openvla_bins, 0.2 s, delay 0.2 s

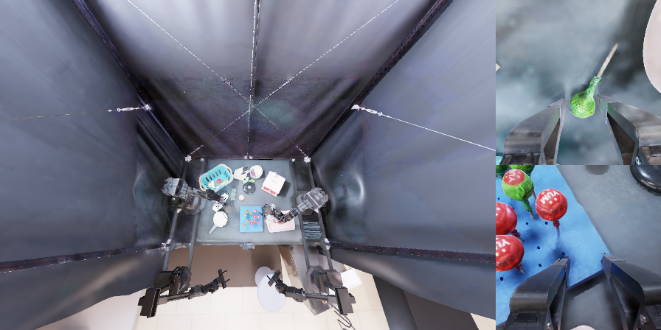R 107 376 1175, -74 -8 67, 43 -82 38, 31. L -223 333 1203, -3 44 90, -58 72 -38, 34. Camera 1246, 3 -44 -90

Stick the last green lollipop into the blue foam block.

128 128 128 128 128 128 126 128 128 127 128 128 128 31
